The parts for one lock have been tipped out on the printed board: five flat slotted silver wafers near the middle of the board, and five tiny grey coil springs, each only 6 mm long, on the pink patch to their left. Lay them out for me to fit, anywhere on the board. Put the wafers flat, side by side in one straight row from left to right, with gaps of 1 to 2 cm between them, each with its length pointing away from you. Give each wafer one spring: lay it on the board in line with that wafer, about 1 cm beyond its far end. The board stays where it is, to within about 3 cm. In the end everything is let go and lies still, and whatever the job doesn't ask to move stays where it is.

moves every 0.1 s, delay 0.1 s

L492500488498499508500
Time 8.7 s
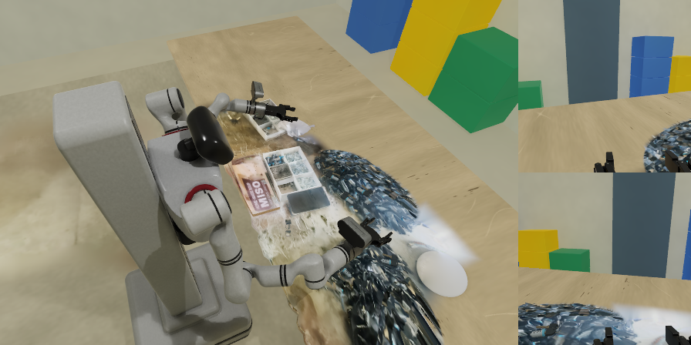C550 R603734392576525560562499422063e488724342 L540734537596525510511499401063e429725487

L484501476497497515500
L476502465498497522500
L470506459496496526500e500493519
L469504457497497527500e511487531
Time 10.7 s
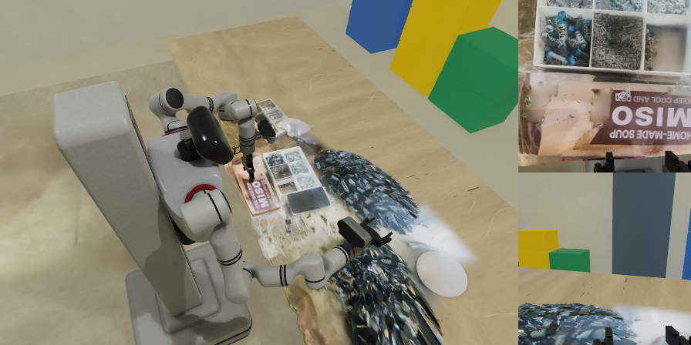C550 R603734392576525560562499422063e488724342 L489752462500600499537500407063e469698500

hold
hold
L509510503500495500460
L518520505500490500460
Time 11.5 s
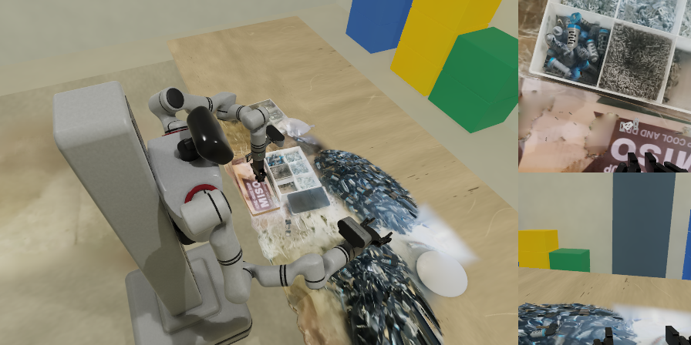C550 R603734392576525560562499422063e488724342 L500765465500600500556500417012e467699501

L511511503500495500500
L503504499
L500501498
hold
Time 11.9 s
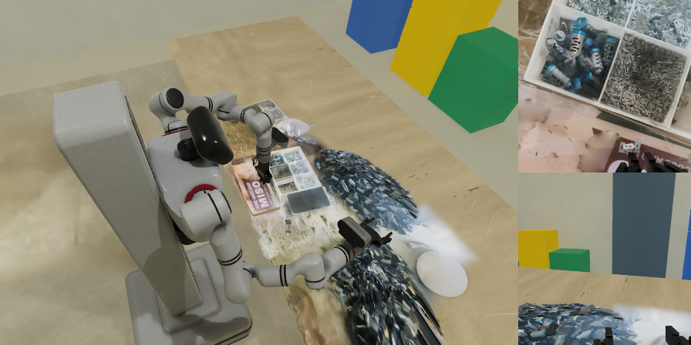C550 R603734392576525560562499422063e488724342 L504769466500600500562500421011e467699501

hold
hold
L500500500500511500514
L500500501500522500514
L501499504500532500500
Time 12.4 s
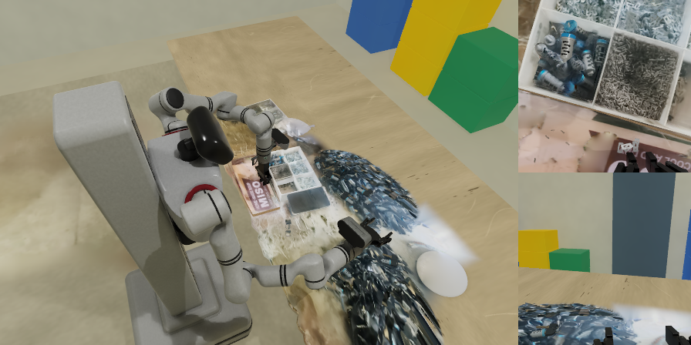C550 R603734392576525560562499422063e488724342 L504769466500600500552500415019e467698502

L501499505500538500494
L501499505501539500493
L501499505501539500495
L502498504500540500500
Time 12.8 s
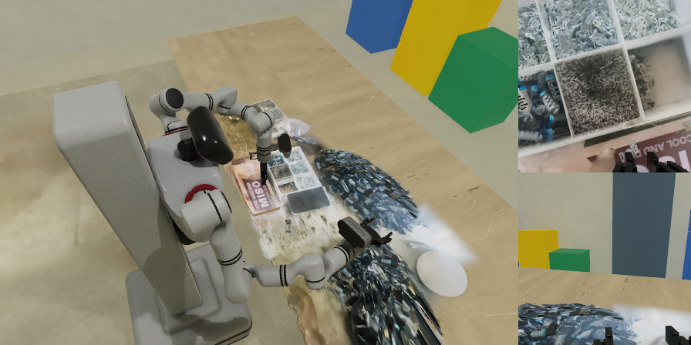C550 R603734392576525560562499422063e488724342 L504769467500600500498500400019e468694504

L502498505500539500500
L501499505500539500500e499495505
L501499505500539500500e499496504
L500499504500530500500
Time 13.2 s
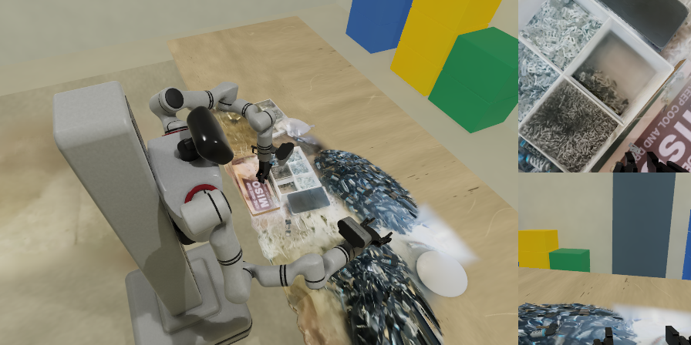C550 R603734392576525560562499422063e488724342 L505769468500600500441500419018e469691506

L500499504500522500500
L501500502500511500500
hold
hold
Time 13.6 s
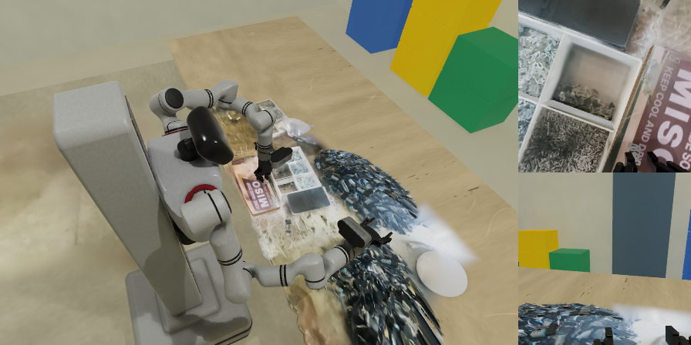C550 R603734392576525560562499422063e488724342 L505769469500600500422500437018e469690507

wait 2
L503500496500501500500
L507500492500502500500
L507502490
L505505492
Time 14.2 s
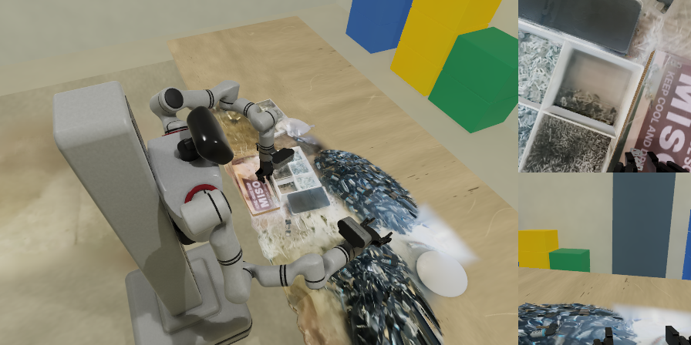C550 R603734392576525560562499422063e488724342 L507769468500600500422500438018e470690505

L502507496
L500507498
L499507499
L499508499
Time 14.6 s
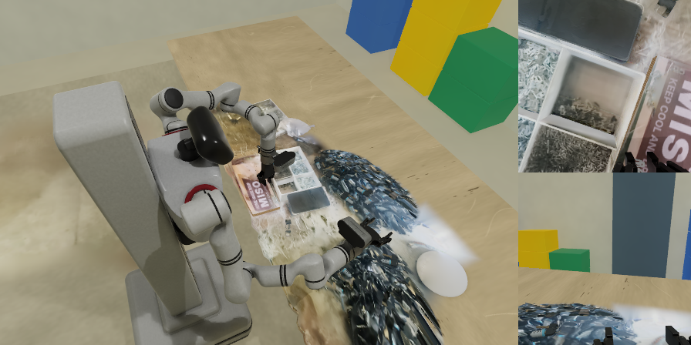C550 R603734392576525560562499422063e488724342 L508771466500600500421500438018e471690504

L499505499500500500495
L499502500500500500495
L499501499500501500492
L499501499500501500494
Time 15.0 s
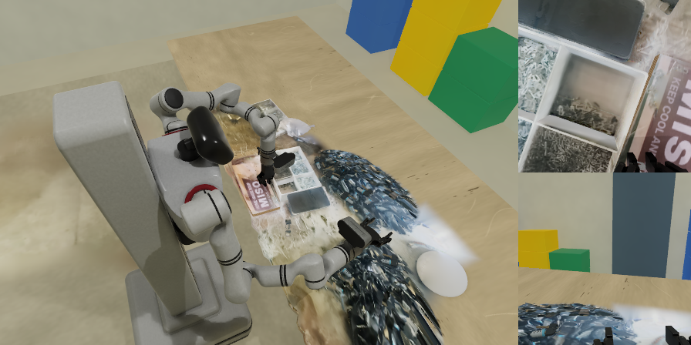C550 R603734392576525560562499422063e488724342 L508773467500600500421500438013e471691504

L499501499499500500495
L499500499499500500495
L499500499500500500495
L499500499500500500506
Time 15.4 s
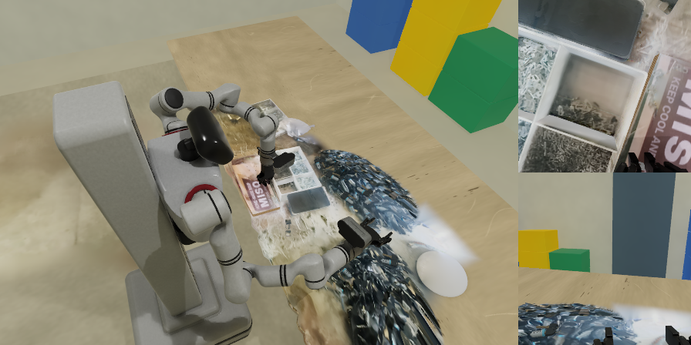C550 R603734392576525560562499422063e488724342 L508773466500600500421500438011e471691504

hold
hold
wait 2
L501499499
L502498498
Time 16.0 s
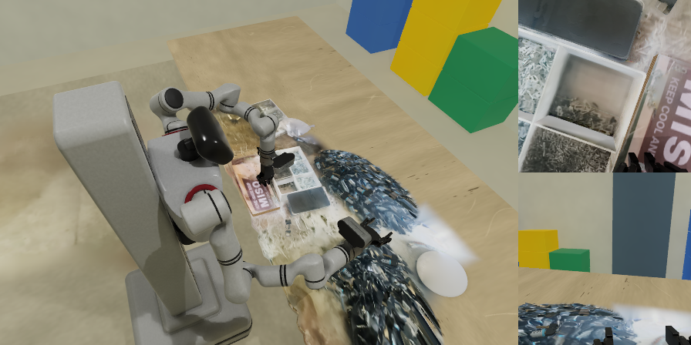C550 R603734392576525560562499422063e488724342 L508773466500600500421500439012e471691504

L502493498
L501489499
L491492509500503500500
L481496518500505500500
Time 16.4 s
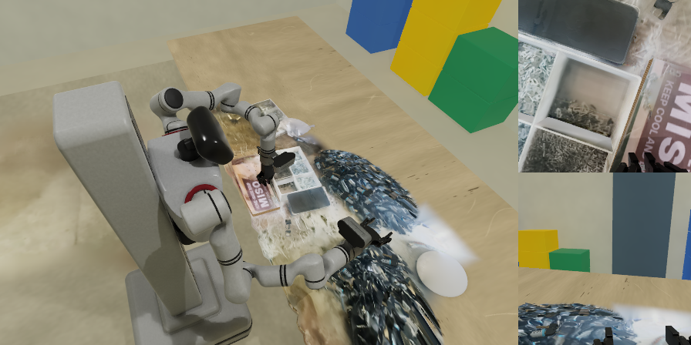C550 R603734392576525560562499422063e488724342 L507770465500600499420500440012e470691504

L469500528501506500500
L464500531501508500500
L461501534501508501500
L462500534501508500500
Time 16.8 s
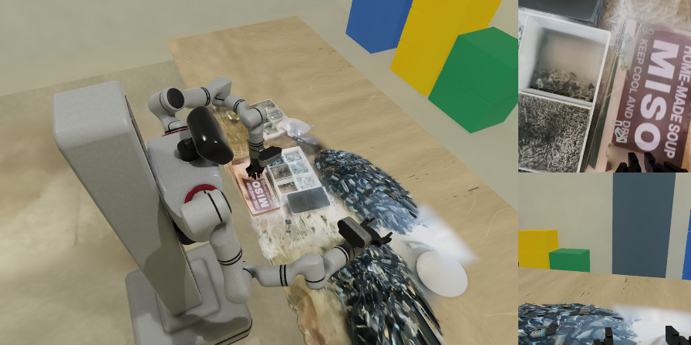C550 R603734392576525560562499422063e488724342 L495770475500600500414500449012e460690514

L461500534500508500500
L461500533500508500500
L470504527501505500500e459497515
L477507521501504500500e468501509
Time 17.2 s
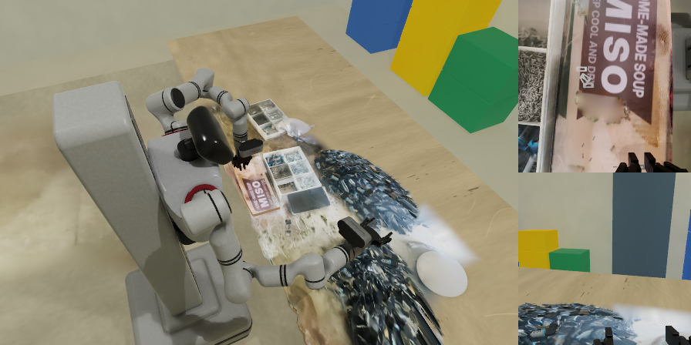C550 R603734392576525560562499422063e488724342 L479770487500600500408500461012e443688524

L489508511
L497507505
L502504501
L501502501
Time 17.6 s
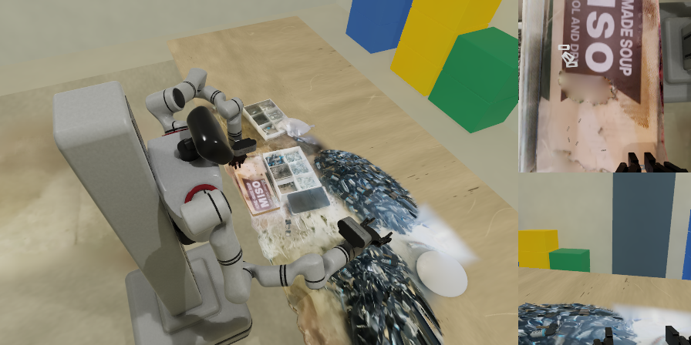C550 R603734392576525560562499422063e488724342 L475773490500600500407500463012e436689526

hold
hold
L500499501500499500514
L500499501500499500507
